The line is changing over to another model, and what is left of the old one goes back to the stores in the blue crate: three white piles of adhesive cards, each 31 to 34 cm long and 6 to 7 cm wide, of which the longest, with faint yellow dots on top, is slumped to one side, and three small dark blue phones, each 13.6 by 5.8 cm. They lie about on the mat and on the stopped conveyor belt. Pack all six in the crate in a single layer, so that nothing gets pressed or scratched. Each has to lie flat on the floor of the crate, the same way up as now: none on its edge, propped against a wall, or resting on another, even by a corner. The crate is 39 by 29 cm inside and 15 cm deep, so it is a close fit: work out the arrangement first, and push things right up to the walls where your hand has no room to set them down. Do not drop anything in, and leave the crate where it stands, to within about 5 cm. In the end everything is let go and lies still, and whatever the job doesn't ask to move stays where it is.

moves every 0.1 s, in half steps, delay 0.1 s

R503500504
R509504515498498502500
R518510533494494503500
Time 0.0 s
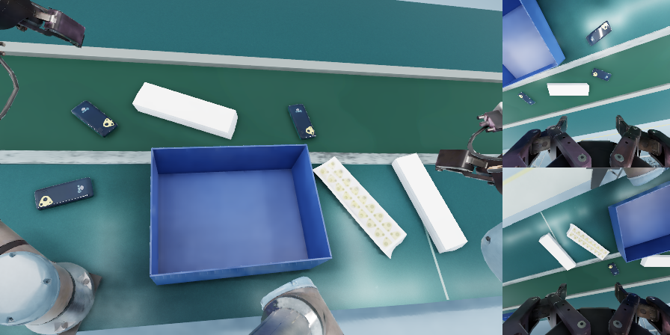C563 R609611309515587546403503525088 L434611357513586549403500525087

R529518560491490506500
R539530588487484507500
R543548618481480508500
R543568651477476508500
R536594680475474509500
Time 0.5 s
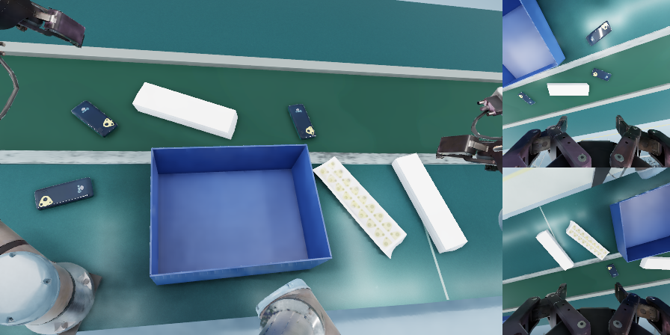C563 R613614319509590542402501519088 L434611357513586549403500525087

R523624707471470509500
R504654729469468508500
R495630682476474504500
R473654692474474503500
R450680699474472501500
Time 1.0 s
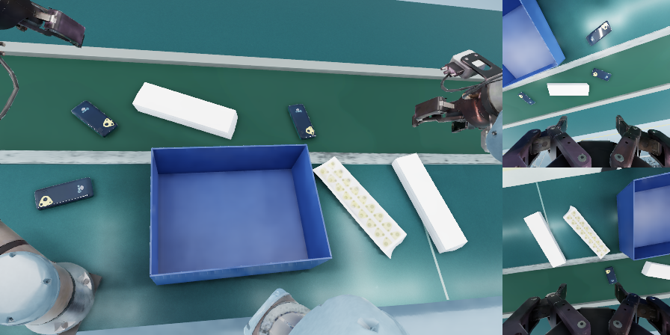C563 R617632347500595530400498504088 L434611357513586549403500525087

R453648659480478500500
R430678672477476498500
R407704674475474499500
R420668637481478497500
R396694640479476496500
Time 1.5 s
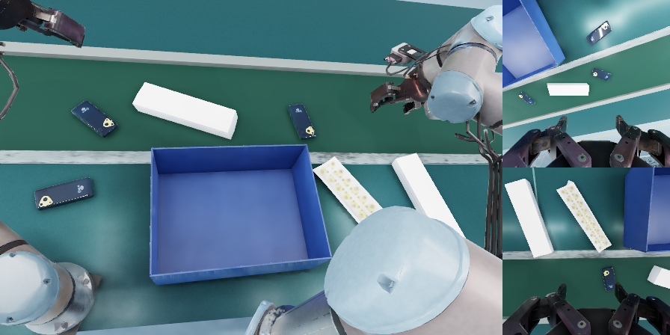C563 R607660376496599516400498490088 L434611357513586549403500525087

R378710633479476496500
R399670602483480495500
R386684597483480495500
R384684585484480493500
R380684575484480493500
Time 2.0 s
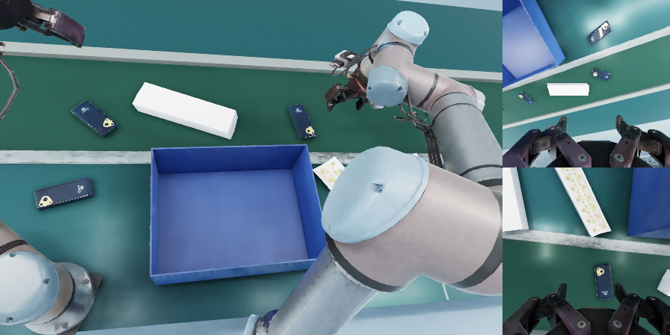C563 R593685392497600507402498481088 L434611357513586549403500525087

R389668561487482494500
R412632543489486496500
R440588528493492497500
R464552515496496499500
R481526510
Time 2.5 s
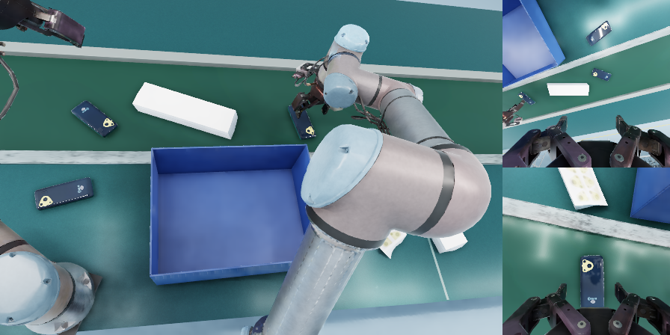C563 R579707400499600500404499473088 L434611357513586549403500525087

R491512506
R496506503
R498504502
hold
hold
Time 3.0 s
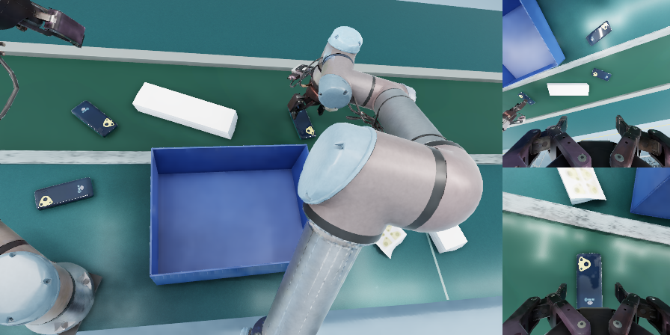C563 R577709401499600500404499472088 L434611357513586549403500525087

hold
hold
hold
R500508502500500500488
R500518502500498500488
R501526504500498500488
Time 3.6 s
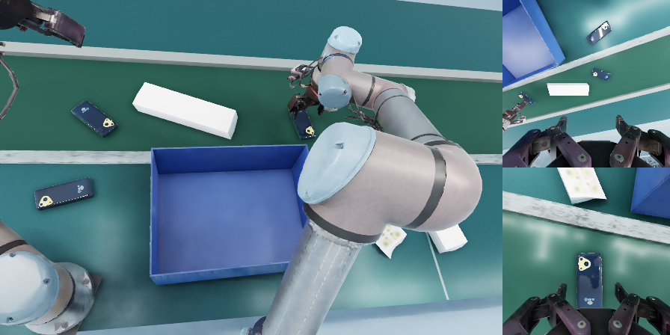C563 R577710401500600500404499472088 L434611357513586549403500525087

R499534504
R499538504
R498540502
R498536502
R498530500
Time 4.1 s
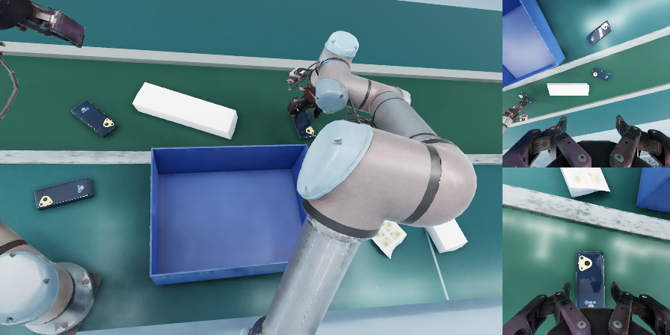C563 R577715402500600500404500472075 L434611357513586549403500525087

R498524498
R500520498
R500518498
R500516498
R500512498500500500460
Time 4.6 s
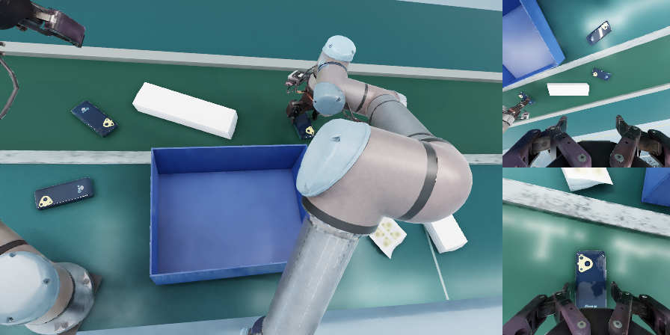C563 R577718402500600500404500472075 L434611357513586549403500525087

R500508498500500500460
R500502498500500500460
R499498496
R499490496500500500460
R499484496500500500460
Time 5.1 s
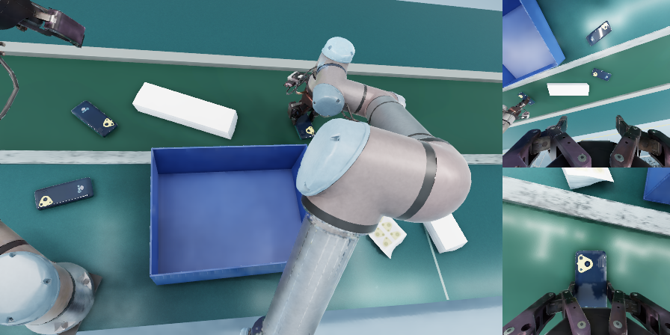C563 R577719402500600500404500472058 L434611357513586549403500525087

R500472498500500500460
R500462498500500500460
R500456498
R500450500
R500460500
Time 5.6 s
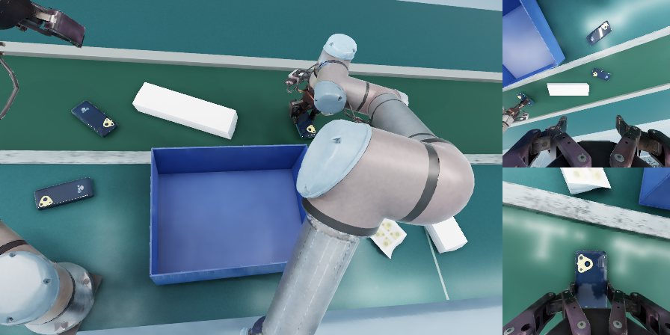C563 R577715402500600500404500472058 L434611357513586549403500525087

R500470500
R500480500
R500488500
R500492500
hold
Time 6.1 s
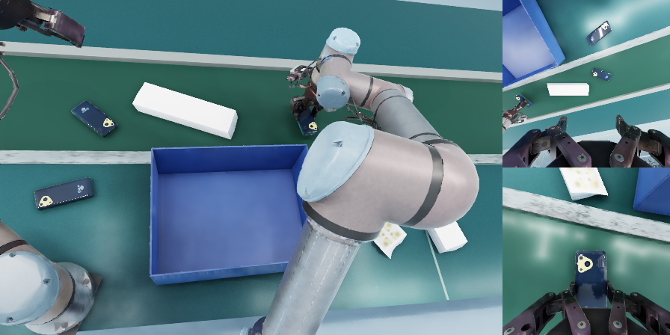C563 R577711402500600500404500472058 L434611357513586549403500525087

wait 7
R500504500
R500504498
R497494493498496500490
R486466478500486500490
R471424455500472500490
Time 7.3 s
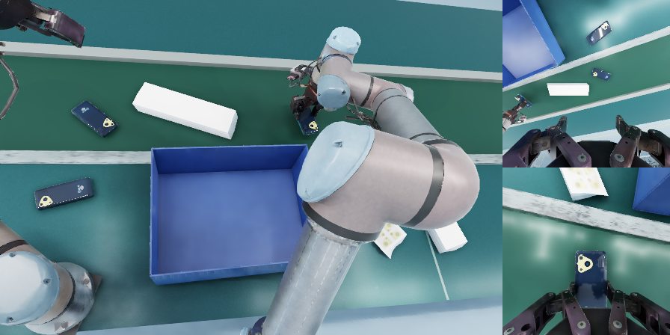C563 R577710402500600500404500471058 L434611357513586549403500525087

R453374423500454500490
R437332390500438500490
R424306356500424500490
R437342380500436500490
R432338356500430500490
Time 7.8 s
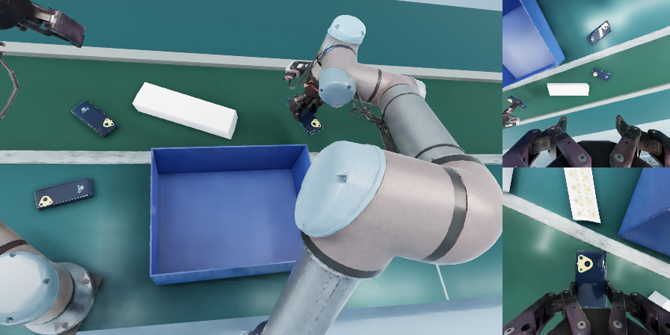C563 R569692390500600500414499449058 L434611357513586549403500525087

R429340338502424500490
R425338315502418500490
R441372348502434500490
R442384342500434500490
R449402349500440500490
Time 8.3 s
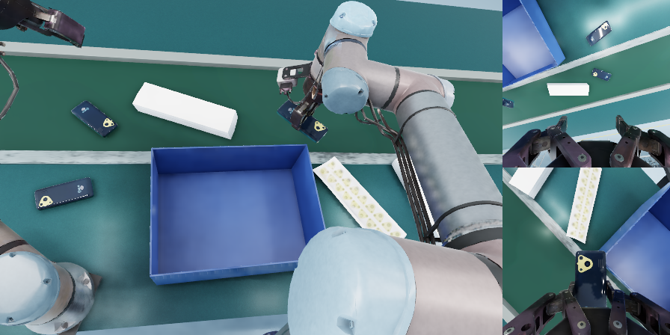C563 R559669366500600500439500421058 L434611357513586549403500525087

R453414358500444500490
R464434383500454500490
R475454419500468500490
R485472450500482500490
R493484473500490500490
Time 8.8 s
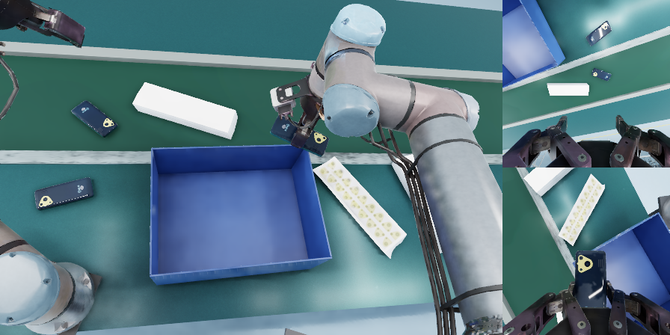C563 R553658347500600500463499407058 L434611357513586549403500525087

R495492487
R499494494
R499496496
hold
hold
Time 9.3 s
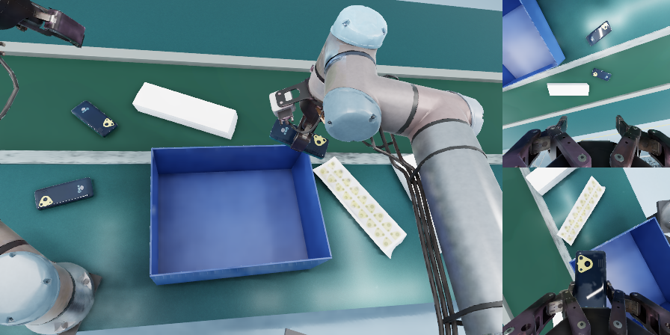C563 R552657345500600499465499406058 L434611357513586549403500525087

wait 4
R493524495500492500490
R472578479500472500490
R448646451500444500490
R428702418500422500490
R437676424500432500490
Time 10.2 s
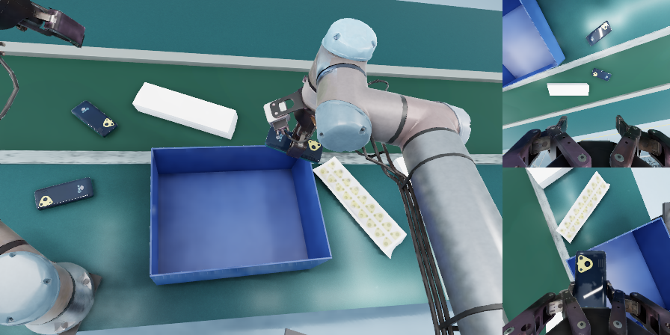C563 R549664343500600500474500403058 L434611357513586549403500525087

R436678408500428500490
R450644416500442500490
R464604436500458500490
R478566457500472500490
R487536476500484500490
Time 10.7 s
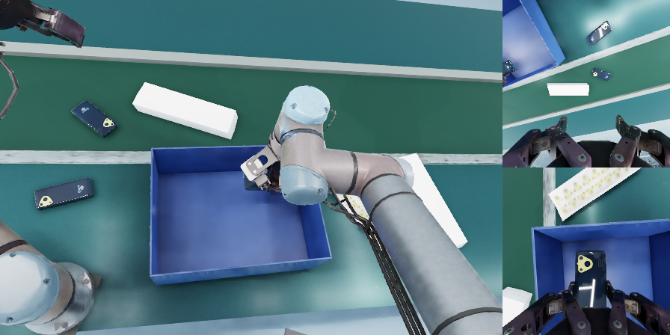C563 R541688331500600500508500400058 L434611357513586549403500525087

R494518489500492500490
R497508494
R500504498
hold
hold
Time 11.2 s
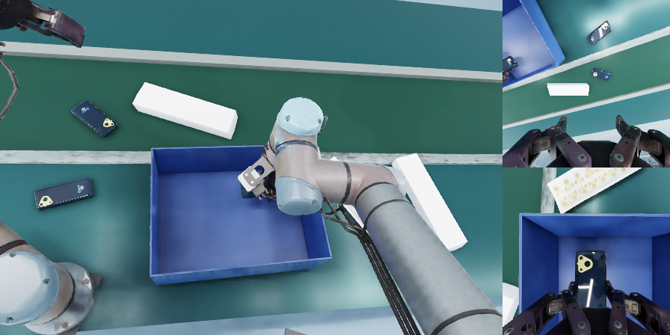C563 R540692329500600500513500401058 L434611357513586549403500525087

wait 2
R500512500
R500524500
R500534500
R500542500
R500542500
R500546500
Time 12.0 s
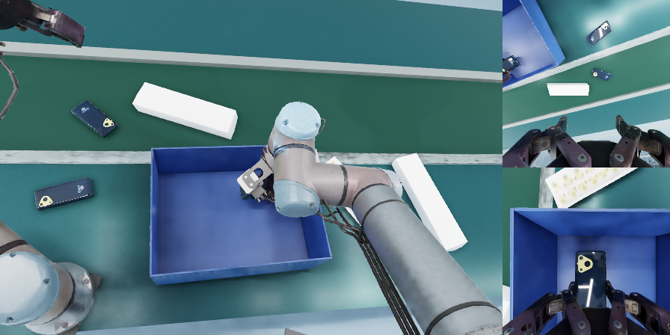C563 R540696329500600500513500401058 L434611357513586549403500525087

R500546500
R500548500
R500548500
R500546500
R503544506
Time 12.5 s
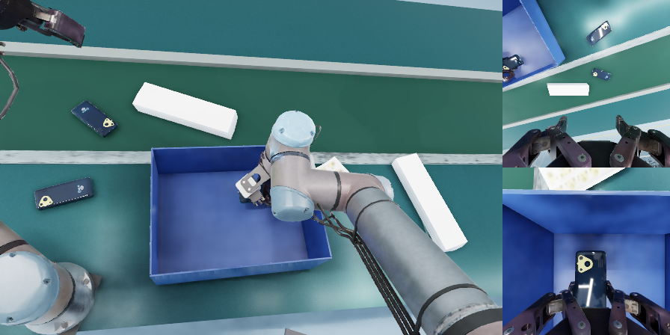C563 R540702329500600500513500401058 L434611357513586549403500525087

R506542509
R511540514
R514538518
R514538520
R514538520
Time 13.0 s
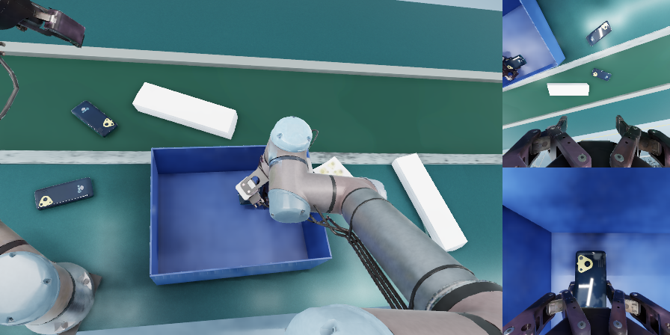C563 R541709331500600500513500401058 L434611357513586549403500525087

R511534516
R508530511
R505524507
R503518504
R502514502500500500514
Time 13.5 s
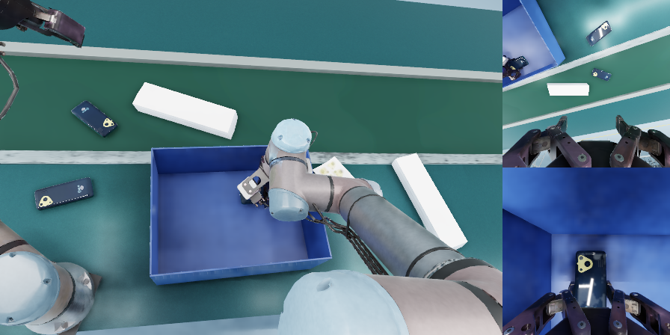C563 R542713332500600500513500401058 L434611357513586549403500525087

R500508500500500500508
R500504500514500497508
R500500502526500495508
R500494508539500493500
R497488517547498491500
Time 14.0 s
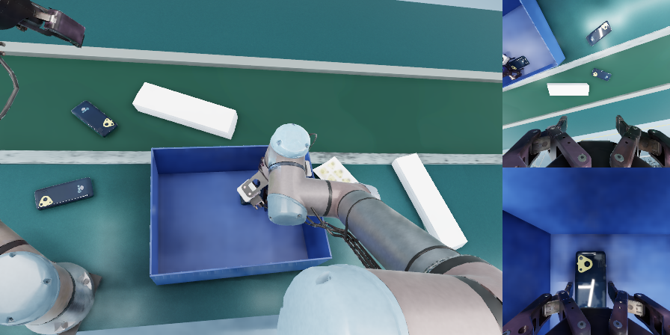C563 R542715333501600506513506401066 L434611357513586549403500525087

R495482525551498490500
R494480534553496490500
R493478538553496490500
R492478542553496490500
R493484536539496493476
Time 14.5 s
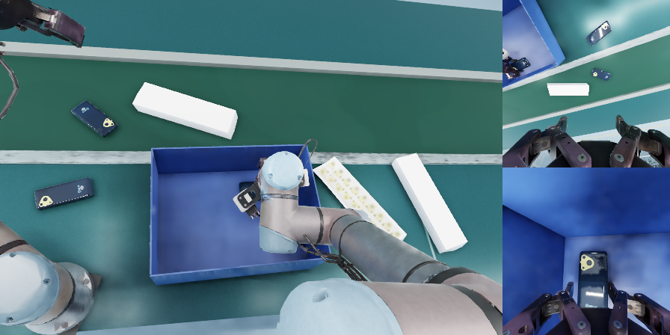C563 R542713337505595530515528405066 L434611357513586549403500525087

R493490530528498495476
R496494521516498499476
R497496515508498499490
R494494503504500499491
R491490494
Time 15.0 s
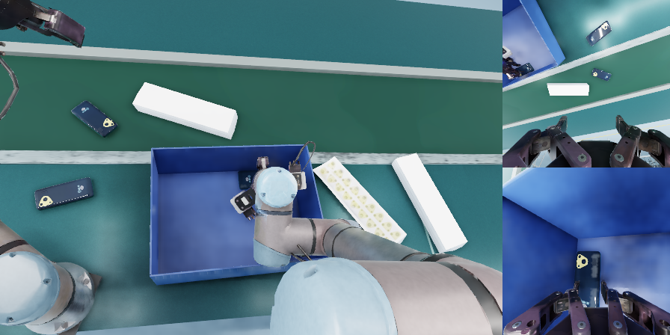C563 R541711341507590543517541411042 L434611357513586549403500525087

R490480490502500500540
R492468489500500500540
R492460489500500500540
R494454491500500500540
R494452491500500500531
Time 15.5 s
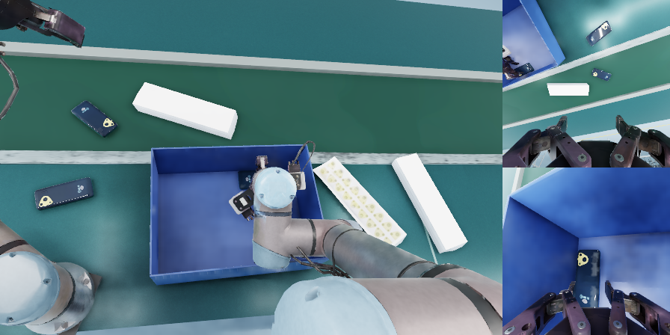C563 R540708340507590543517541411064 L434611357513586549403500525087

R495448493500500502517
R495460495500500502505
R495458495500500502505
R495458495
R495454495
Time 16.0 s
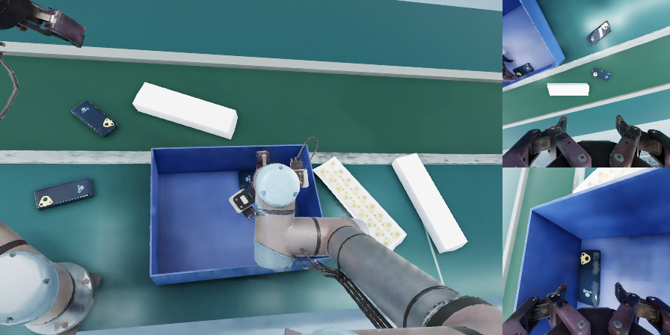C563 R539702338507590543517541411088 L434611357513586549403500525087

R493452493
R493450493
R493448493
R495458495
R495458495
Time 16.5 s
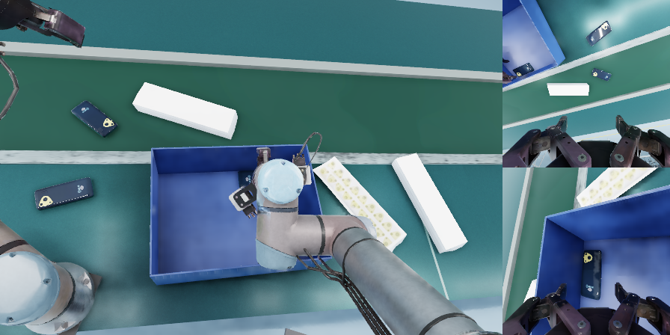C563 R538695337507590543517541411088 L434611357513586549403500525087

R495458495
R495454495
R495452493
R495450493
R495448493
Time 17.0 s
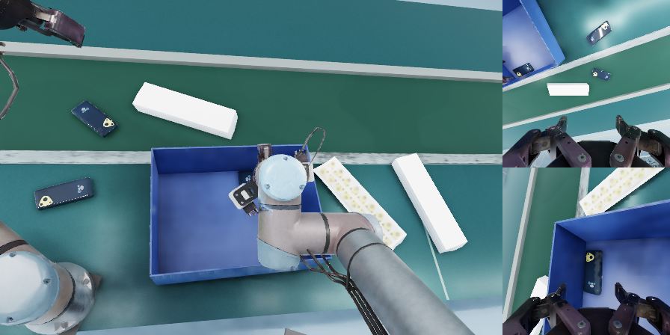C563 R538688336507590543517541411088 L434611357513586549403500525087

R495458495
R495470497
R498482498
R498488500
R498494500
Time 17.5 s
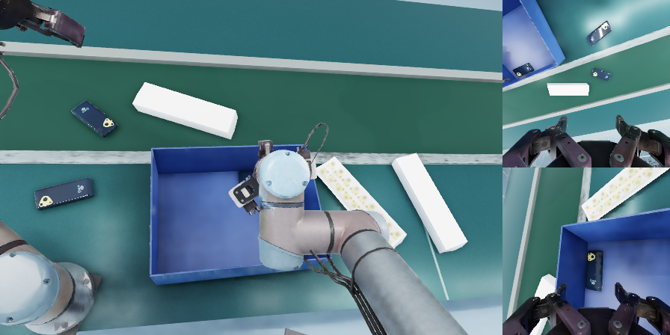C563 R537684336507590543517541411088 L434611357513586549403500525087

R498496500
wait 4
R507500503500502500500
R525496512496508501500
R553490525491520504500
R590482534483532507500
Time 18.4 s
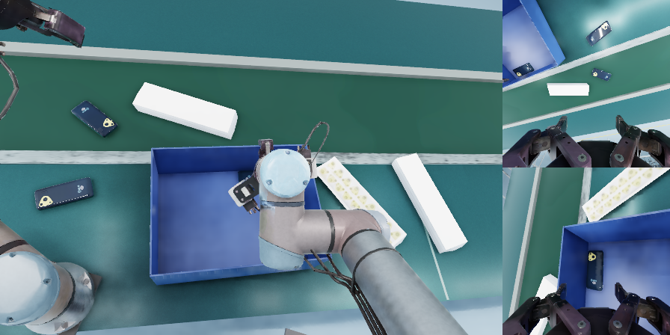C563 R538683336507590543516541410088 L434611357513586549403500525087

R624472542478544510500
R656462542472556513500
R682450535467566518500
R700440524465572521500
R711430507464576523500
